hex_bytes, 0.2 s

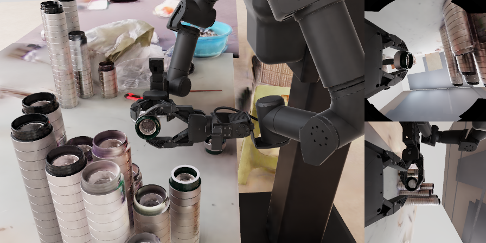R -88 538 888, -1 -14 -99, -100 0 1, 84. L -90 526 823, -100 1 -1, -2 -97 24, 68. Camera 695, 0 53 85, 100 -1 0

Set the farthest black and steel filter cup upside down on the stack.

80082569A81169081E3BB9207E97AD87286C9CA6DC
